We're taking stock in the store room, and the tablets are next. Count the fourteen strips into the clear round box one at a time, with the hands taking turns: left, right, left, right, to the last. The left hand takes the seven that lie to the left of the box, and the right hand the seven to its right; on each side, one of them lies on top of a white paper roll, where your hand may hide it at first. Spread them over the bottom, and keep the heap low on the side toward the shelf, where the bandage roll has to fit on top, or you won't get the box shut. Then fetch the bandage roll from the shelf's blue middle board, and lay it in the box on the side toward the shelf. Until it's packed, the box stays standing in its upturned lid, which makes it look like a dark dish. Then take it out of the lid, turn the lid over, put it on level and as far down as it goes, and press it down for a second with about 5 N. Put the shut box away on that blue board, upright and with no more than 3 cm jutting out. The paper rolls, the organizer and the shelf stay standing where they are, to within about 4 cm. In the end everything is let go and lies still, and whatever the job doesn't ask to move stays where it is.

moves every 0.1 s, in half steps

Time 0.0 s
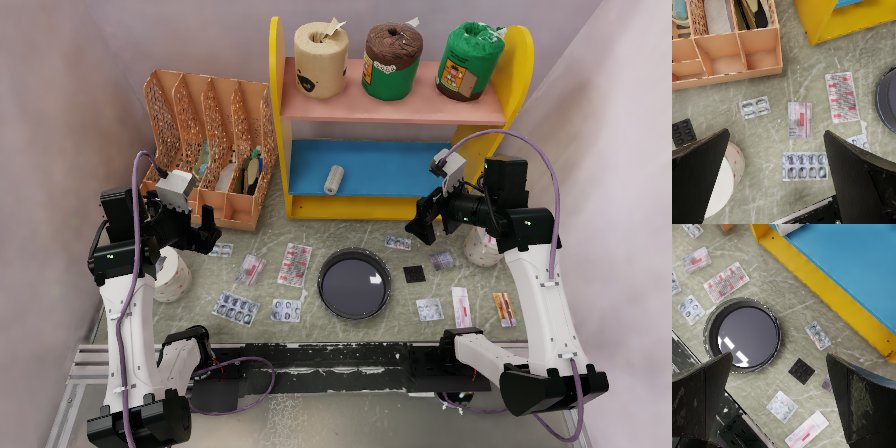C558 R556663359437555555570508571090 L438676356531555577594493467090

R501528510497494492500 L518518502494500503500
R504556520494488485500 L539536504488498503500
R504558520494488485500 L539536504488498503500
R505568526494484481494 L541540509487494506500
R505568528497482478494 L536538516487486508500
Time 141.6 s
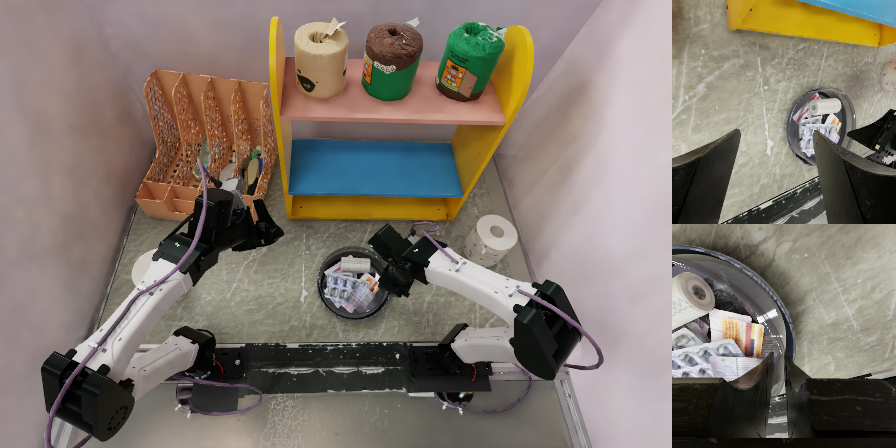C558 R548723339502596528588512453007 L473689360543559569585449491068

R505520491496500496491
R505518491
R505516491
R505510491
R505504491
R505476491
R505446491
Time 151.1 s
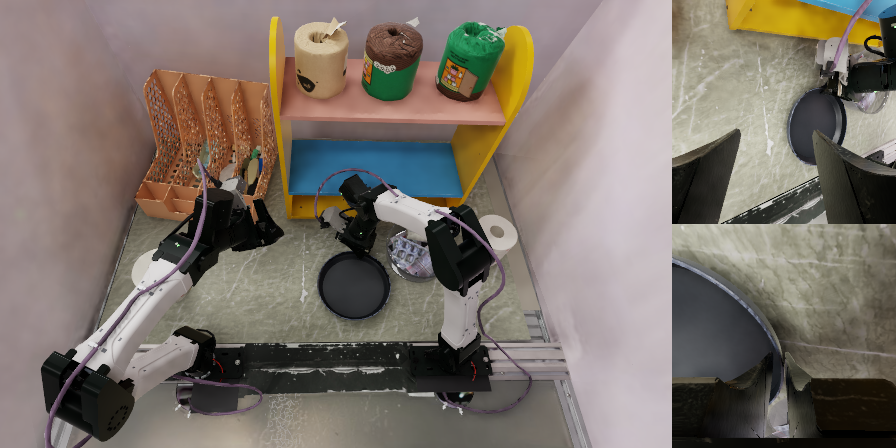C558 R530732368473596496531512594007 L473689360543559569585449491068

R498496504502500500490
R499498506
R499492506
R498488504
R500460504
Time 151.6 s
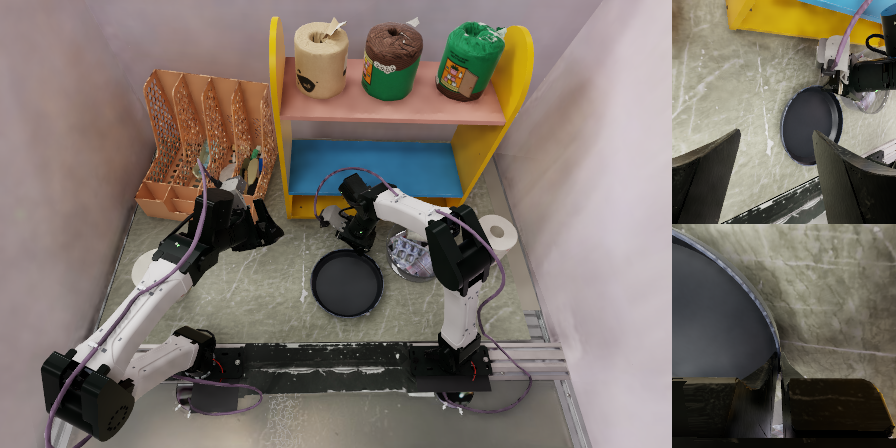C558 R530731368473596497531512594002 L473689360543559569585449491068

R502432500
R502434498
R509420495
R519410488
R525392489
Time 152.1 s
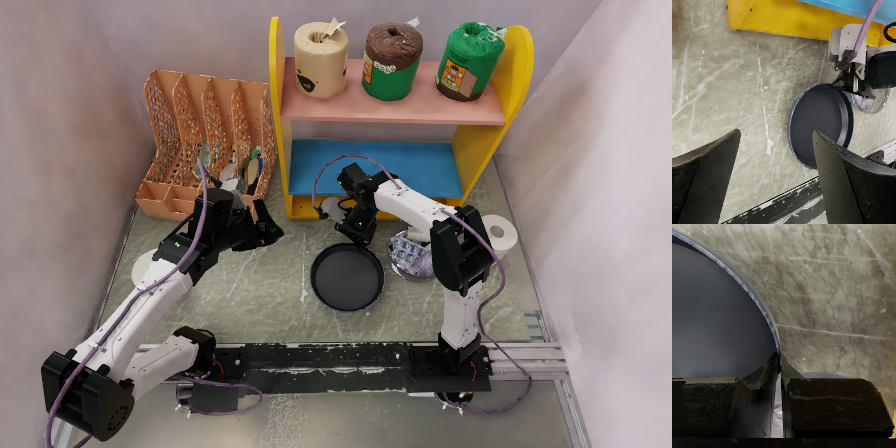C558 R529722369474596496530512594002 L473689360543559569585449491068

R535390492504516502499
R547398491504530502499
R565420488500544500499 L530500495498504496500
R570432494500552500499 L559502489495506493500
R556448496500544502499 L563502489495506493500
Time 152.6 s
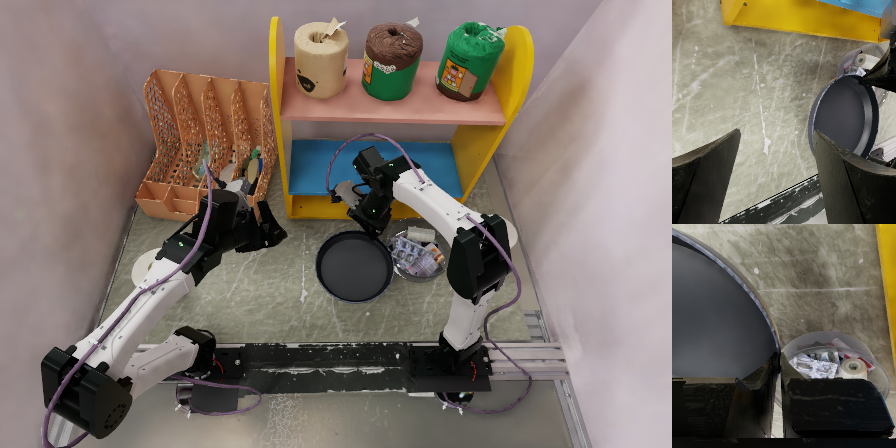C558 R537708370474596502545511589002 L477690359545560566585448489068

R550456494500540502499 L577498491495506489500
R549460490500538502499 L578490497496502486500
R553464490500540500499 L592488495496504484500
R545470491500532500499 L572482500498502484500
R545472489500532500499 L573474508500502482500
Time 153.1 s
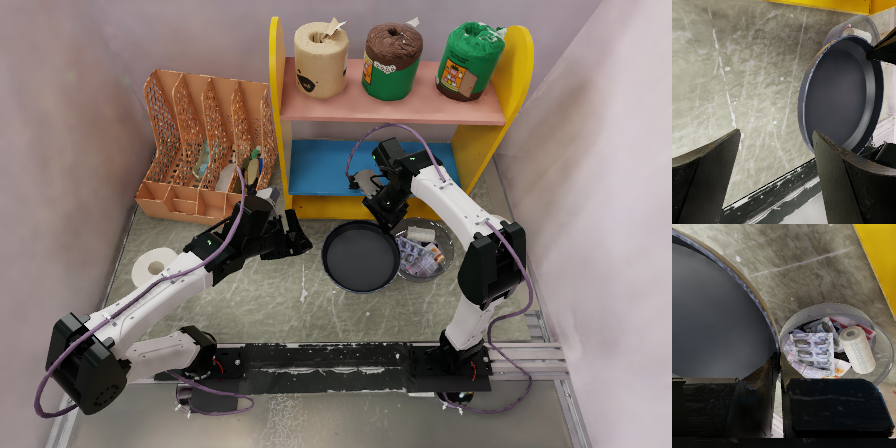C558 R544702371474596508560510579002 L490693355551563559583445487068

R547474487498534500499 L578470511499502478500
R555472486498540500499 L600470509497508476500
R547476487498532500499 L581474505497508478500
R554472484498538500499 L580472513493512473500
R563468485498544500499 L583470521490518463500
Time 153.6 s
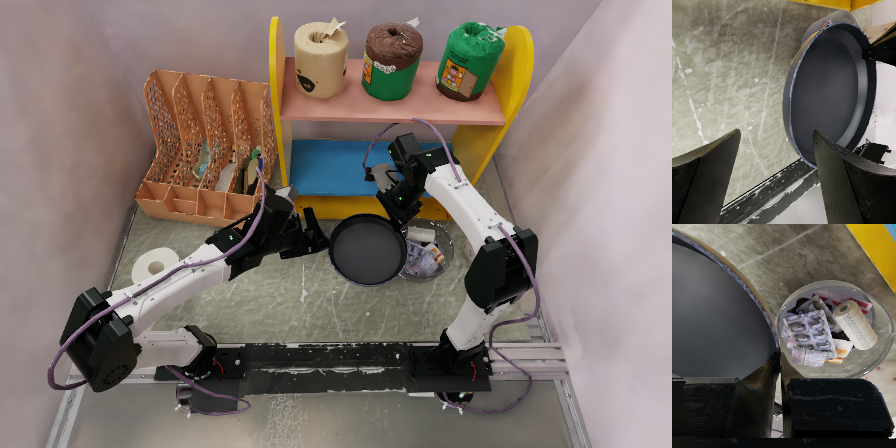C558 R551698371476596512574510567002 L503694356558561555577438487068

R577464485498554500499 L577468519485528455500
R585458486500560500499 L562470515480532452500
R583456486500560500499 L537464510480534450500
R579456487500560500499 L533458504480538448500
R571458488500556500499 L533464504480542448500
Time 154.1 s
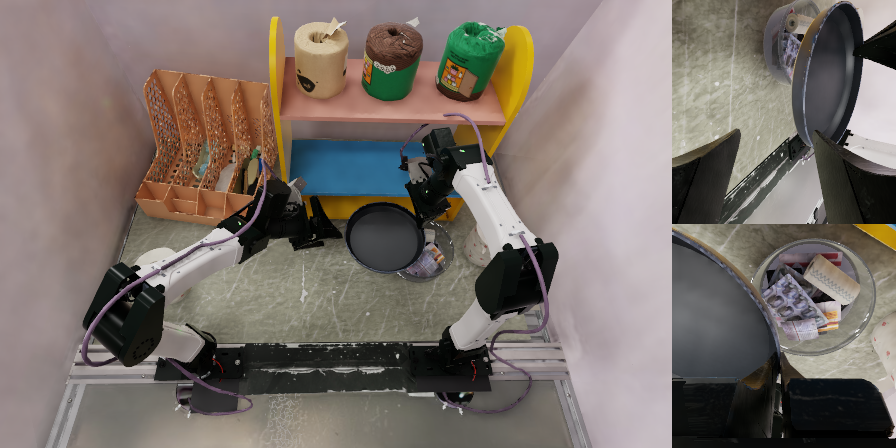C558 R566693371482597517591510539002 L510694361577551538559420487068

R564456493502552502499 L531470508478544448500
R541460493504536502499 L531470510478546448500
R523468491506524501499 L531462510480546448500
R509476491506514501499 L535452508484546447500
R505480491506510501499 L536448502484546447500
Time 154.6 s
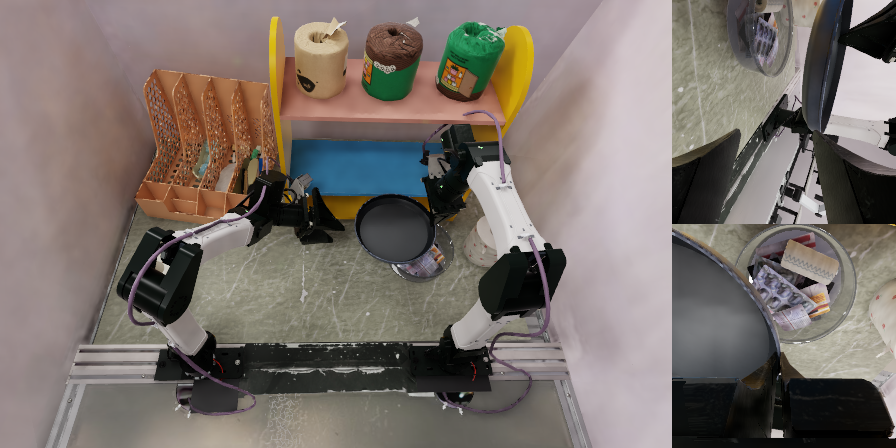C558 R572690371485597519597510524002 L515696366593533515535406493068

R505482493506508501499 L528450495489536459500
R503484494506506501499 L523454491492532463500
R503486494504504502499 L519456490492530467500
R504492496 L519460494492528467500
L516470496493524475500
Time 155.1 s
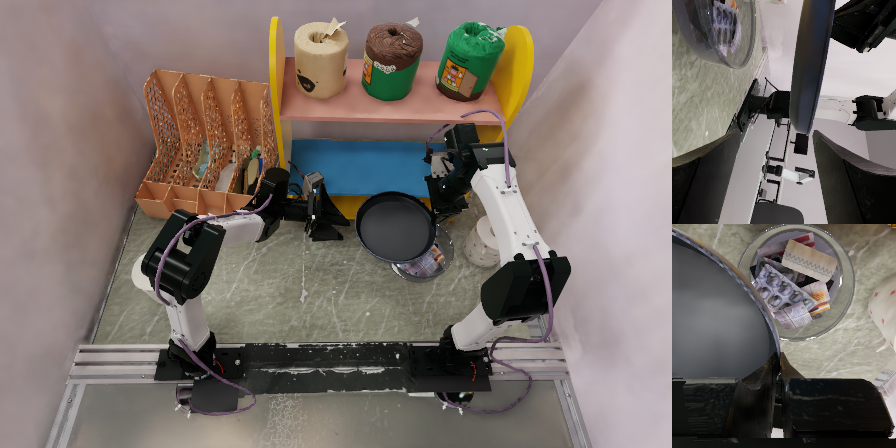C558 R572687370485596523597510522002 L519694366599516500516401498068

R502504502 L513470492493522477500
R502504502 L515466490493524477500
R500504502 L517468490495524476500
R500504502 L513476492496518482500
R500504502 L507478489499514488500
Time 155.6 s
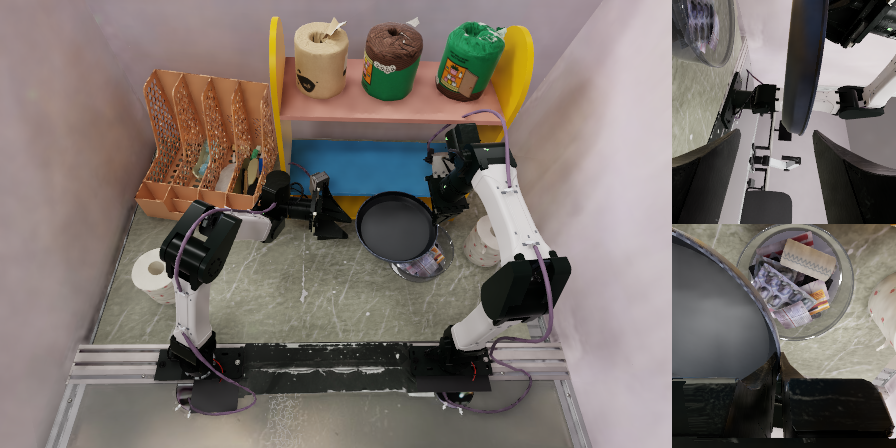C558 R573687370485596523597510521002 L521692368600504493505400503068

R500504502 L505476487501512492500
R500504502 L505480487501510494500
R498504502 L505486489502510496500
R498504500 L505490489500508498500
L505494491500508500500
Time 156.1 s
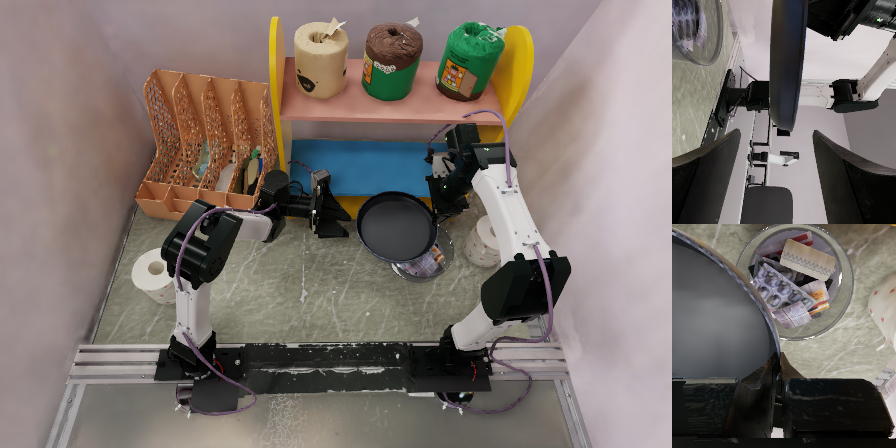C558 R573687370485596523597510521002 L521690367600501490501400502068

L505500493
L504502496
L500506500
L500506500
L500506502
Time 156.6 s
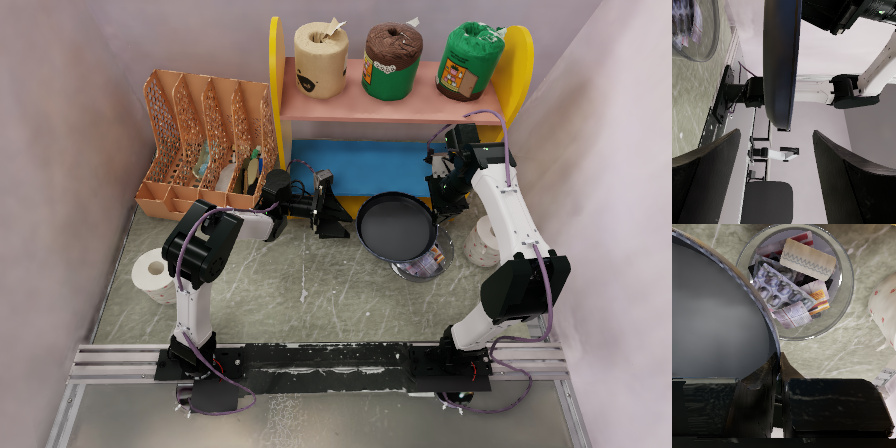C558 R573688370485596522597510521002 L522689366599501487501400501068

L500506502
hold
hold
hold
hold
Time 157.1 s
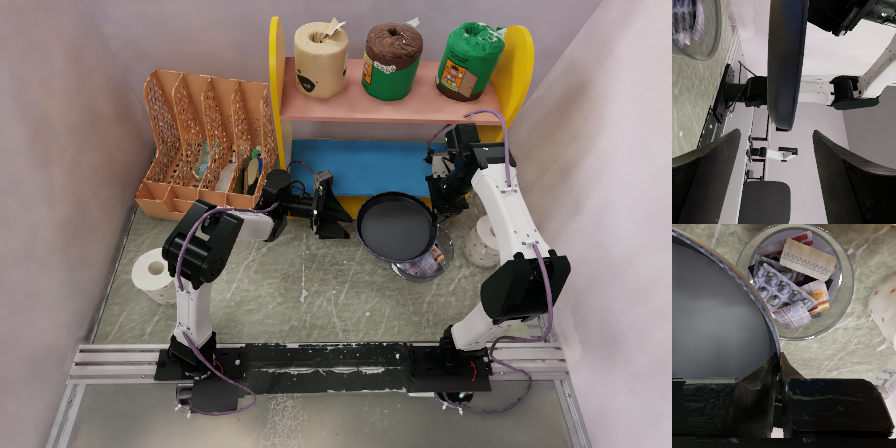C558 R573688370485596522597510521002 L522689366599502487502400503068

hold
L515498506506498499494
L531496510508498499494
L545496509508498499500
L551498504
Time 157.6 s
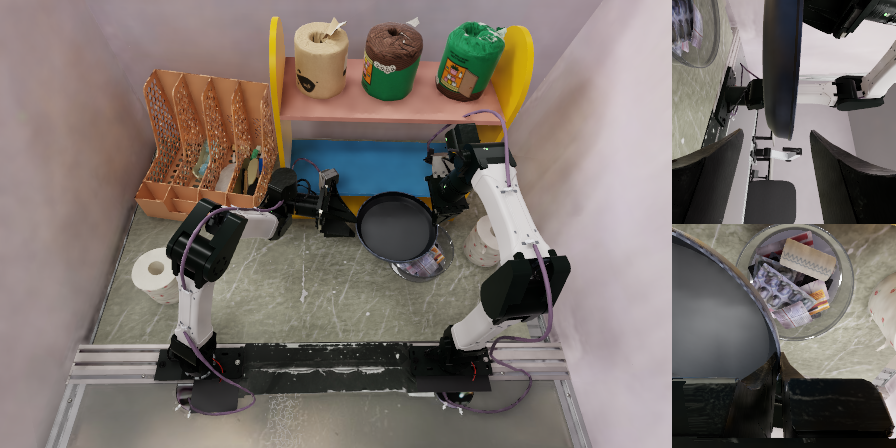C558 R573688370485596522597510521002 L525689366599501486501400499063

L549500502
L545500503
L531500507500494500488
L519498508500494500488
L507498509500494500473
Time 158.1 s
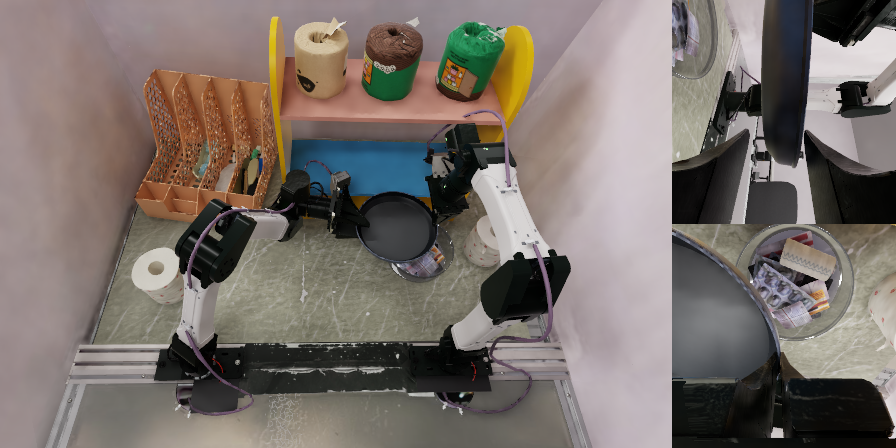C558 R573688370485596522597510521002 L532690365599502486502400499049

L501496510500496500481
L501496508502496500460
L501496508502496500467
L501498506500496500476
L501498506500496500476
L501498506500496500476
R500500500500500500514 L501498506
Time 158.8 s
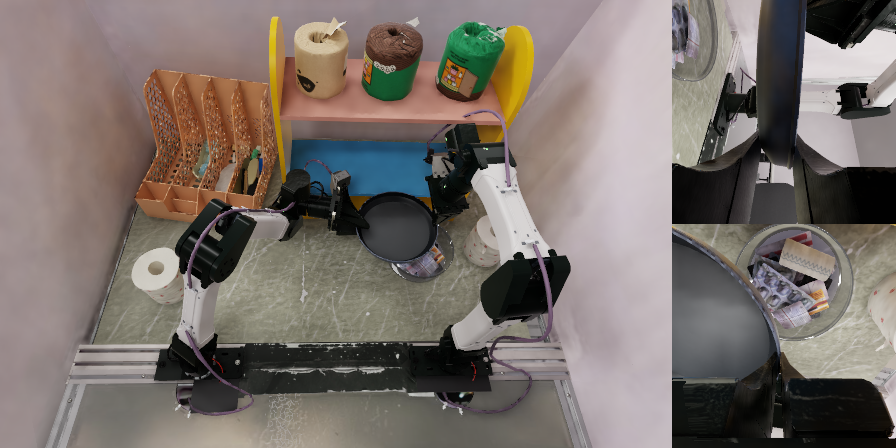C558 R573688370485596522597510521002 L533690365599502486502400499026

R500500500500500500513 L501498506
R500498500500500500518 L501498506
R502496500500502498508 L498496502
R504468496502500498505 L498494498
R505442489 L498494496
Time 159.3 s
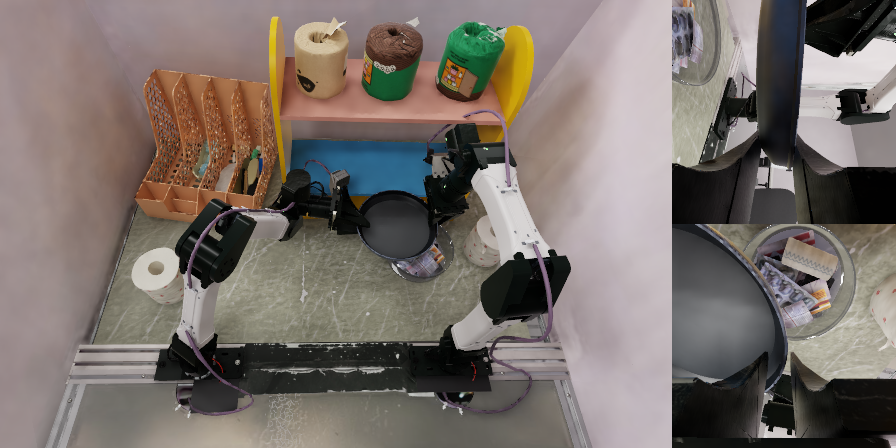C558 R573686370484596522597511521021 L533690367599503489503400499026

R512456464514496500495 L498494496
R517486442524490501495 L498494496
R518514431522488501500 L498494496
R543498455538484502494 L498496496526502495490
R565486490551480502494 L498496500549502492490
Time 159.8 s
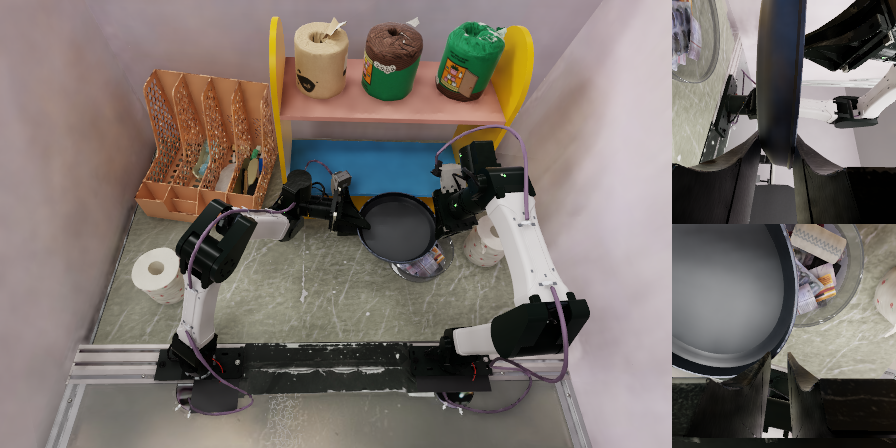C558 R575685359479593532595512527013 L533690365599503487502400496026

R591486508546482501493 L498494502577500487490
R593478522542478499500 L498492502593500485490
R586470534540474499500 L498486502605500484490
R556478530530474499500 L498480500585500486490
R554474530528476499500 L498476500587500486490
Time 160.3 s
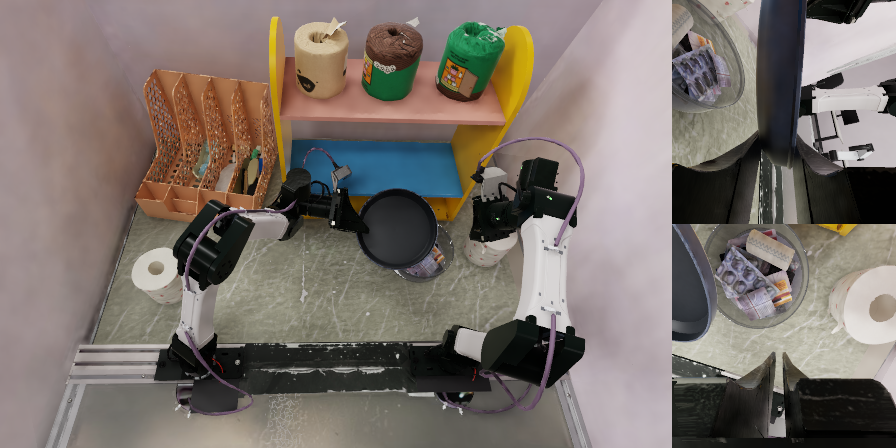C558 R593683359477585548594507533006 L533692366599502487495413450026

R558470534526476499500 L498480500591500486490
R575464540528478499500 L498486500599498487490
R562466533524484497500 L498488496579498489490
R556464528522482499494 L497492492591500488490
R555462526520480500494 L499496492607500488490
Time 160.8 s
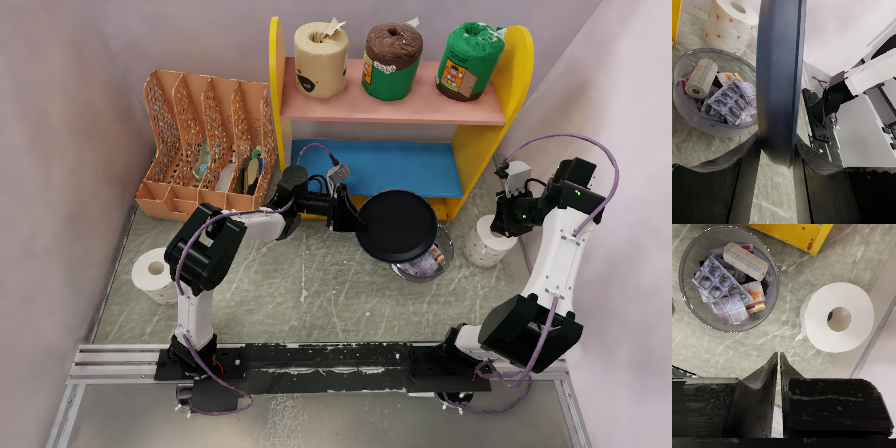C558 R605680364474579555592504539002 L532690368599501487490445417026

R551462524518484502500 L501500490599500489490
R534476516512488501500 L501494490617500485490
R503484508508488501500 L501492492631500483490
R490484503506490501500 L501494492651500481490
R494484505506494499500 L501490494662500477490
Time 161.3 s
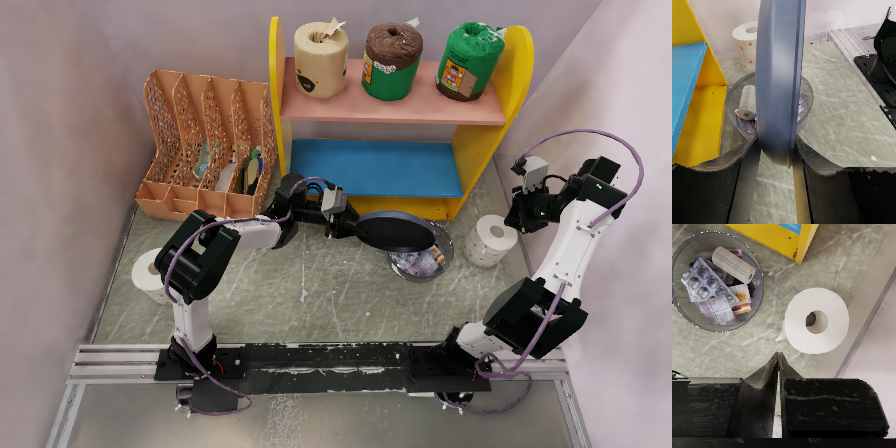C558 R612678366470576558590502543000 L532692367599502487487520403026

R496484504506496499500 L504486496670502476490
R496484504506496499500 L502484498674502474490
R496486504 L502480500670502474490
R496490502 L500478496664502475490
R498496500 L502478496638500478490
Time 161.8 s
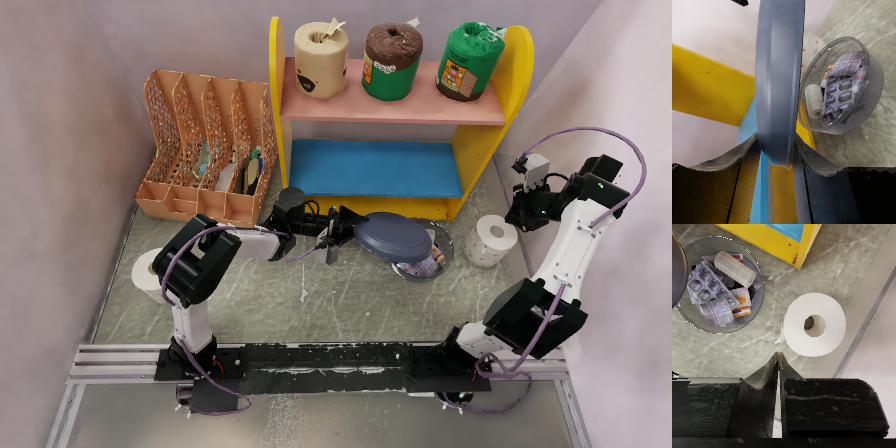C558 R612676367469575559589501545000 L532691368599503487492592461026

L501486492615500483490
L528506499575500489490
L555530504542500497490
L578552511518500502490
L589550520507500505490
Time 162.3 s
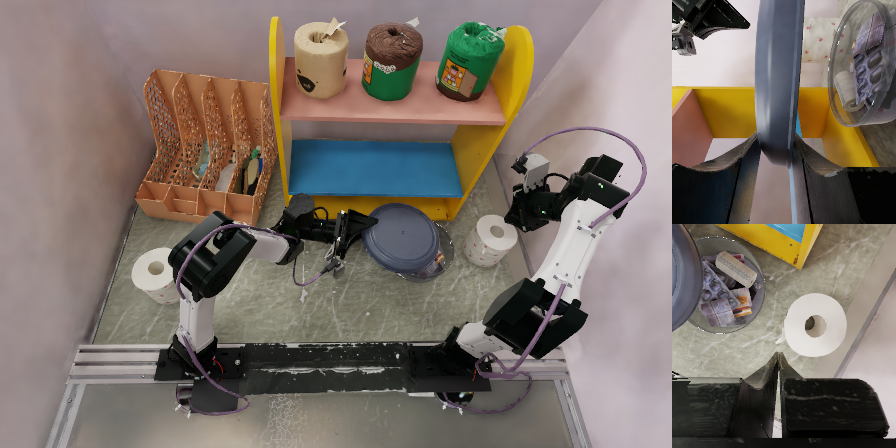C558 R612676367469575559589501545000 L540693368599503485497600500026

L577538521
L567540521
L556548516497496506490
L550554512495496507490
L544548511495498507490
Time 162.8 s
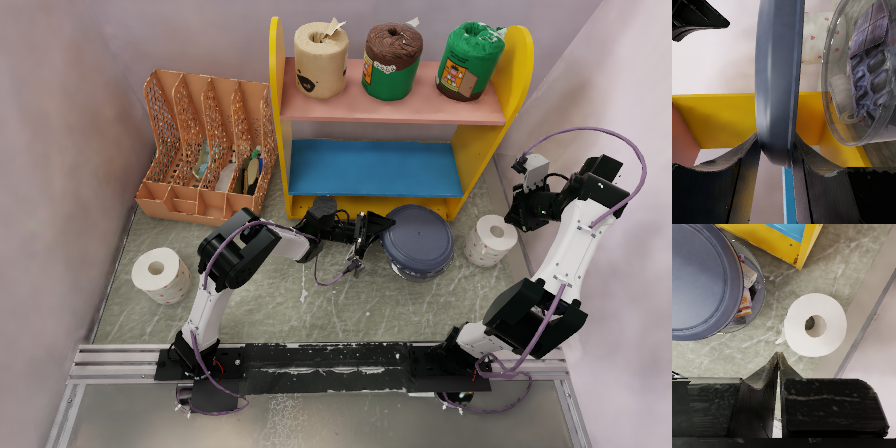C558 R612676367469575559589501545000 L550699371599504486496600502026

L533534508494498505490
L527530505496498504490
L522530501496498504490
L522532499496500504490
L522532499494500505490
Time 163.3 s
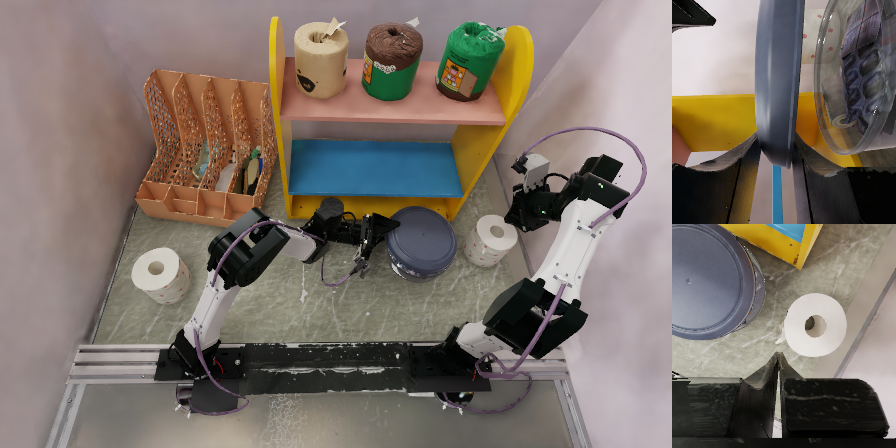C558 R612676367469575559589501545000 L554704373599506487494600501026

L520530500494500505490
L520528500
L520528500
L518526498
L514522496
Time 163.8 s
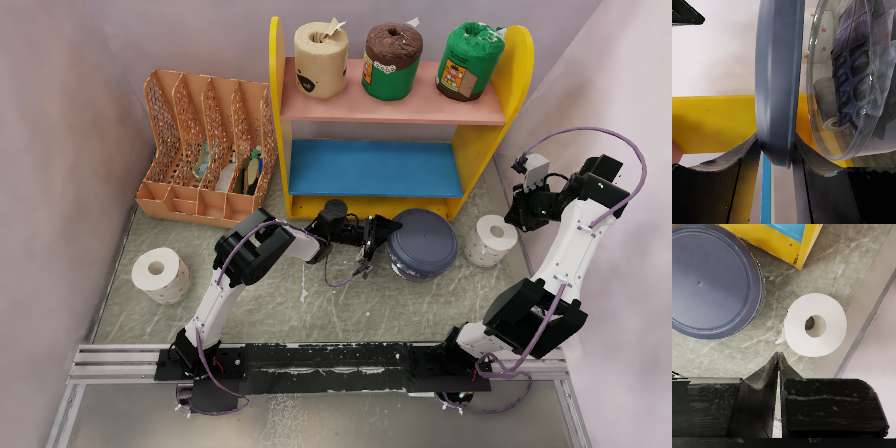C558 R612676367469575559589501545000 L556707374599506487494600500026

L510514497
L509510495
L509510495
L506510495
L502508500
